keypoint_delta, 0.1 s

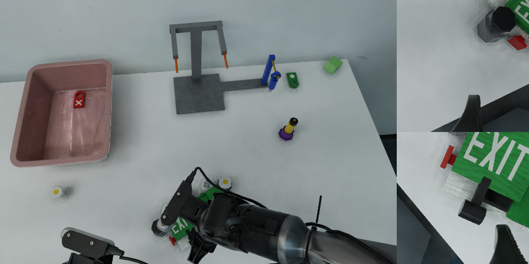R 18 612 89, -10 99 11, 48 -5 87, 32. L -142 584 14, 34 86 37, 92 -23 -31, 62. Camera 703, 0 89 45, 100 0 0

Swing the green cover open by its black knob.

R493497482477497516505496517 L496504498498506494489504496
